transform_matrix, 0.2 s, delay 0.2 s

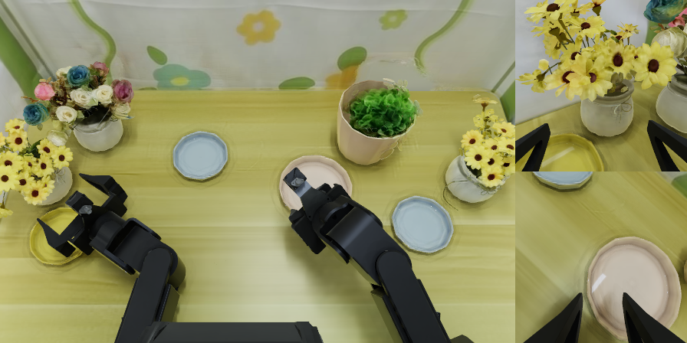R 389 -96 53, 59 32 -74, 65 -73 21, 39. L 395 324 64, 55 83 -5, 84 -55 2, 99. Camera 83 -13 757, 47 0 -88, 0 -100 0
right matrix: 0.472 0.653 0.593 0.389 0.608 -0.728 0.317 -0.096 0.639 0.211 -0.740 0.053; gripper: 0.039
left matrix: 0.012 0.836 0.549 0.395 0.052 -0.549 0.834 0.324 0.999 0.018 -0.050 0.064; gripper: 0.099

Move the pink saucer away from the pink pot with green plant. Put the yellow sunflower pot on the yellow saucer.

right matrix: 0.433 0.681 0.591 0.397 0.620 -0.701 0.353 -0.077 0.654 0.214 -0.725 0.061; gripper: 0.040
left matrix: -0.009 0.830 0.557 0.405 -0.003 -0.557 0.830 0.318 1.000 0.006 0.007 0.067; gripper: 0.100
